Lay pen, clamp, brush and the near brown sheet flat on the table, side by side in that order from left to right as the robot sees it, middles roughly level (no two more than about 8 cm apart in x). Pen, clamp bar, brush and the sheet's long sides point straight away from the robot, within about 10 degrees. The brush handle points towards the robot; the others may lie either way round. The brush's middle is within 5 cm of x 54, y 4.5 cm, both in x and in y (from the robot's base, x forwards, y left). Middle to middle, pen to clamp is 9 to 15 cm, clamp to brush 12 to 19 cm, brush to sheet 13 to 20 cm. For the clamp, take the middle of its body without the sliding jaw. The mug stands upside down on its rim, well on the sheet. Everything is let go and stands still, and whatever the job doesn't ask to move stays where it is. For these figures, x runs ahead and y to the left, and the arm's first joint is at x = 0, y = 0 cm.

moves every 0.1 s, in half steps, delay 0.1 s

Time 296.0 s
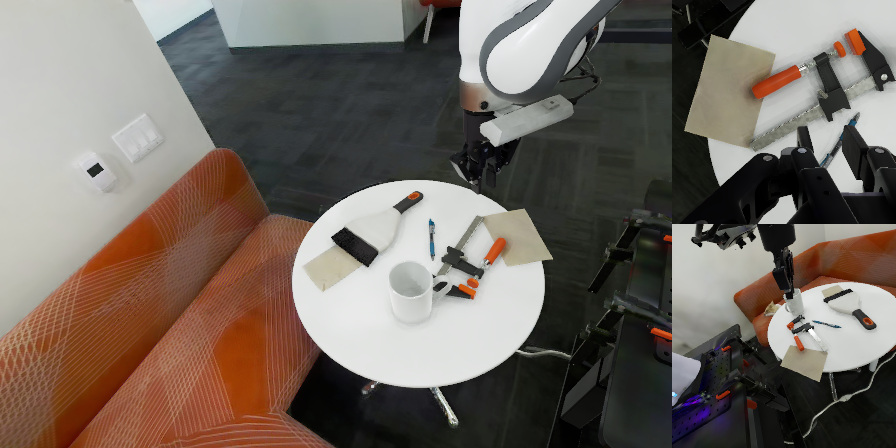C546 R546630379504599488405500469029e613487330

R438578529509538501500
R439580532509540501500
R442576534509538501500
R443576537509538501500
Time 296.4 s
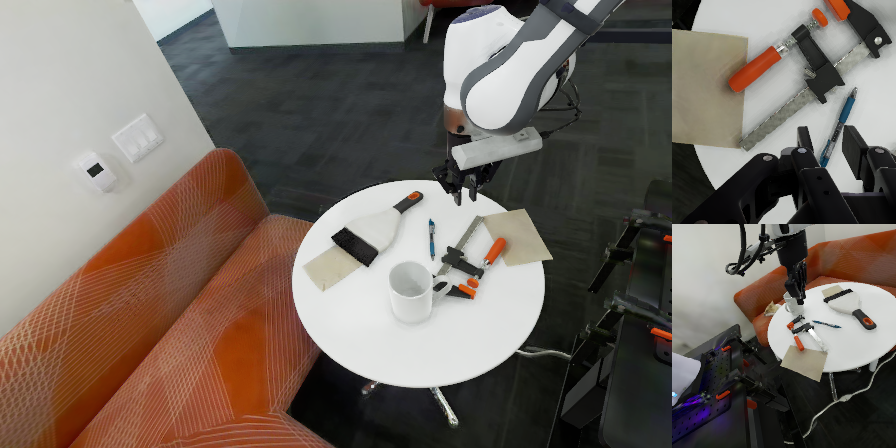C546 R540639382502600492401500484029e605493334

R447572535509534501500
R451566532509532501500
R458556528507528500500
R465546525507524500500
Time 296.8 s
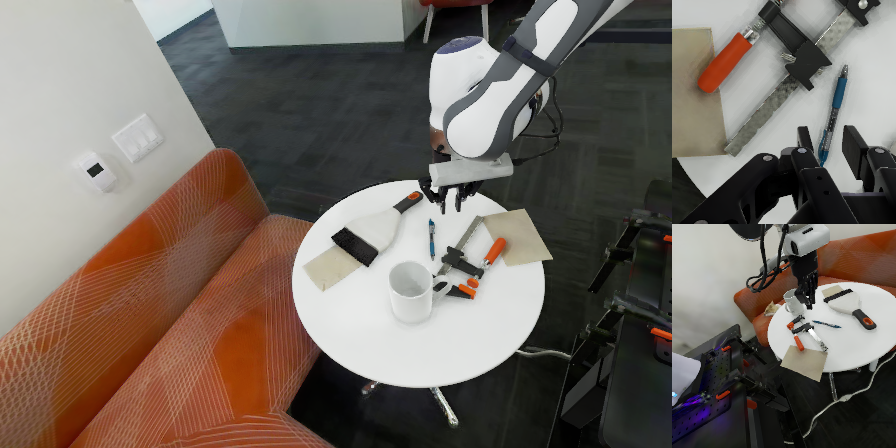C546 R533650386500600496400500501029e596500337

R469536523504520500500
R474530519504516500500
R477524516504514500500
R480522516504514500500
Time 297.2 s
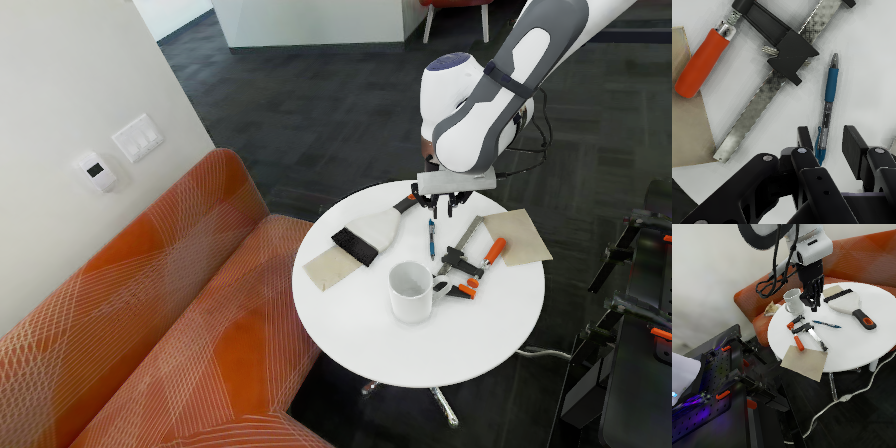C546 R530655388501600498400501508029e592505338

R481520514504512500500
R482520512504512500500
R484520511504510500500
R487516508502508501500
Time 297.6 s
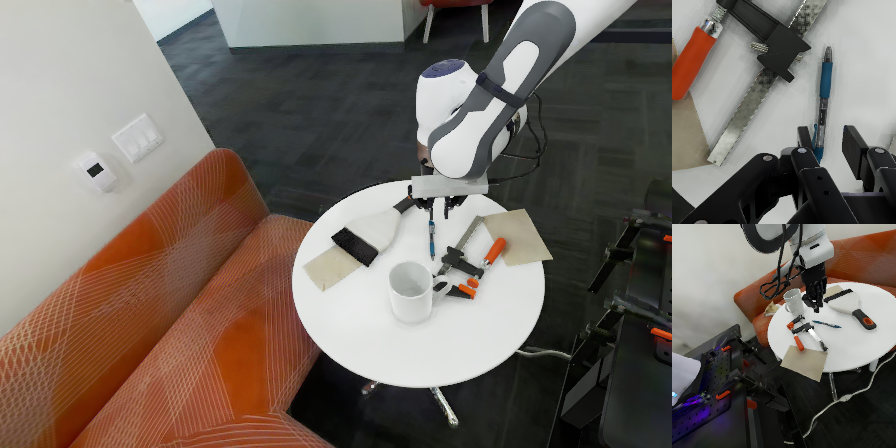C546 R528657389501600499401501512029e590507339

R488512507502506501500
R491506506502506501500
R493504507
R494502506
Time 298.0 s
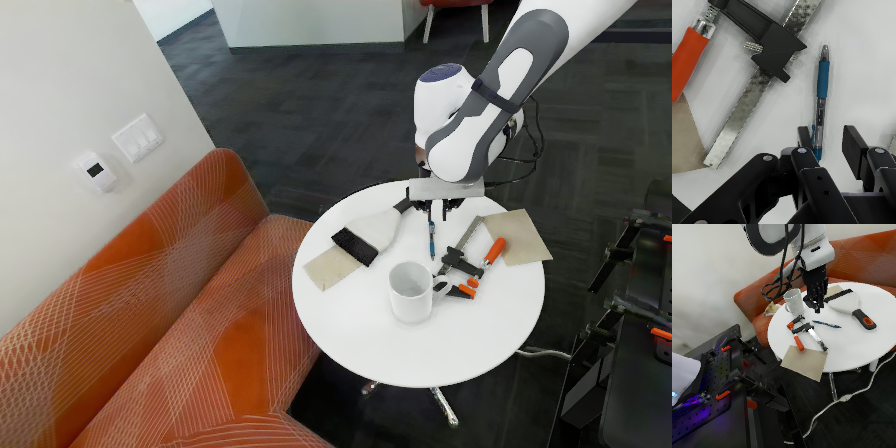C546 R528658389501600499401501513029e588508339

R495504504
R495504504
R496504502
hold
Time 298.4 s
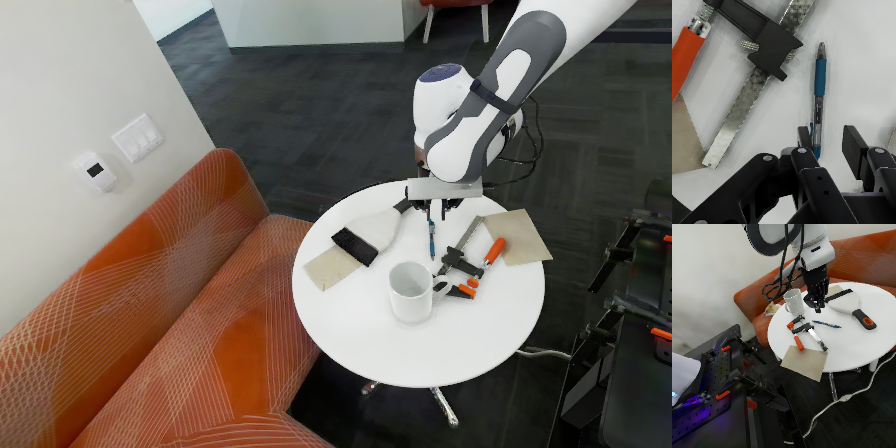C546 R527658390500600500401500515029e588508339

hold
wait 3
R496528500
R490558501
R490558501
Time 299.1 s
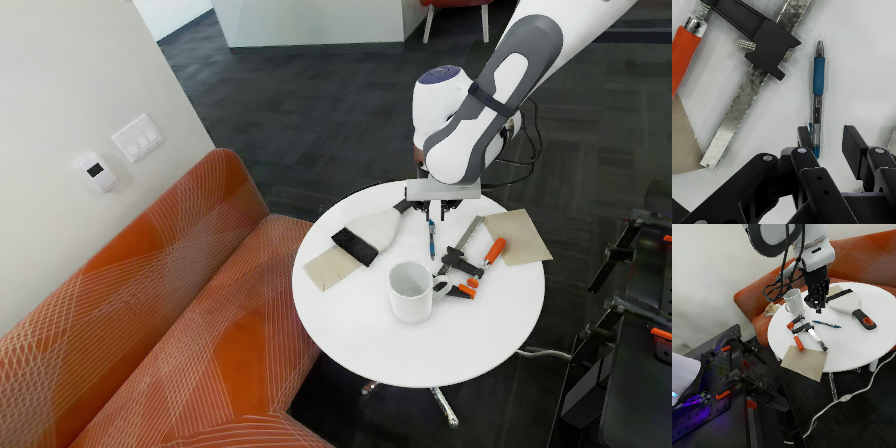C546 R527659390500600500401500516029e587510339

R488572500500496500500
R487570499
R487558499
R487552499
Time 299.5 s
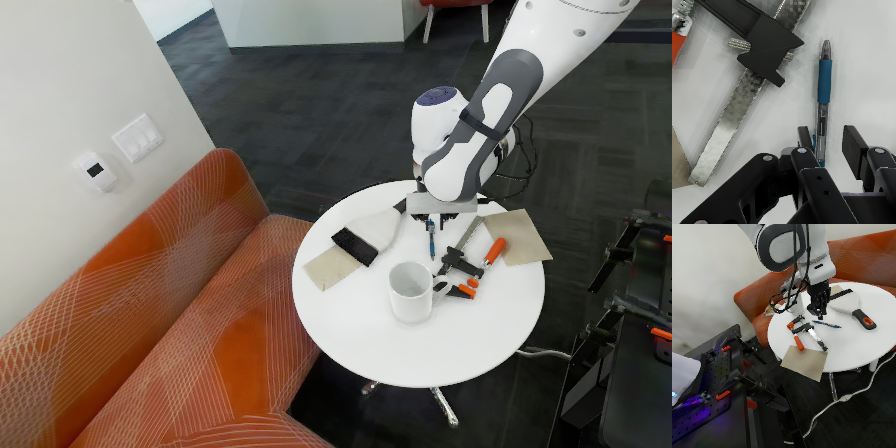C546 R527670390501600501401501515029e583516341

R488544500
R491532499
R492528497
R492524497
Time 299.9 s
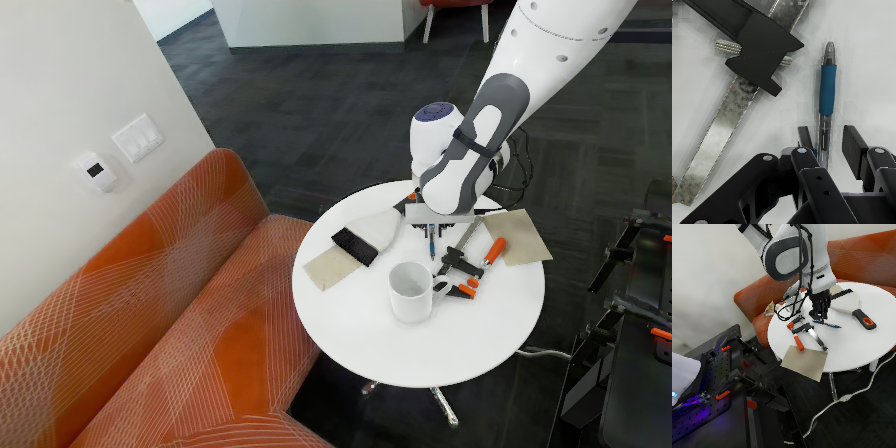C546 R526676391502600502401501515029e580521342

R492522497496498502500
R495522497496498502500
R495522497495498504500
R495518497495498504500
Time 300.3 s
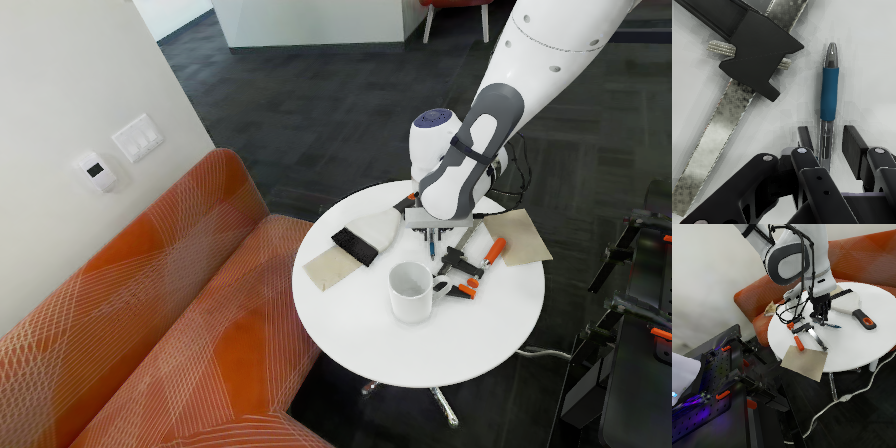C546 R526678391502600502401502515029e579524342

R495516497495496504500
R495514497496496502500
R495510497496496502500
R495506497496496502500
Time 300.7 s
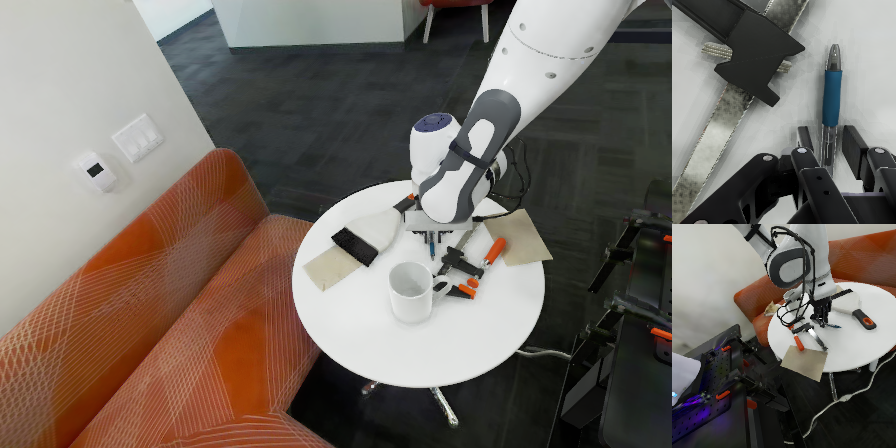C546 R526680391502600502401502516029e578525343

R495504497496496502500
R495504497496496502500
R496504495496496502500
R498504496496496502500
R498504496
R500504496
